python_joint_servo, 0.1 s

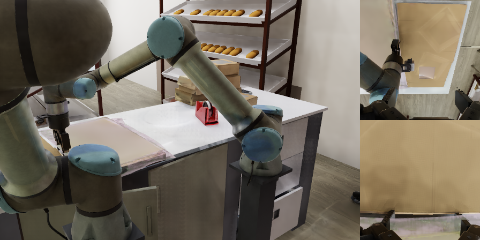R joints 128 -45 73 -118 -90 130, 500 257 15, -1 0 -100, 100 -3 -1, 88. L joints 72 -126 112 -103 -81 -14, 375 368 415, 47 2 -88, 1 100 2, 87. Camera -663 529 550, 77 -55 -34, -58 -81 0
right.servo_j([2.235, -0.793, 1.280, -2.051, -1.566, 2.273])
right.gripper.move(0.088)
left.servo_j([1.259, -2.208, 1.956, -1.799, -1.421, -0.248])
left.gripper.move(0.087)

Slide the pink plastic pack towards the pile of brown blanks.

right.servo_j([2.221, -0.814, 1.312, -2.066, -1.569, 2.258])
right.gripper.move(0.087)
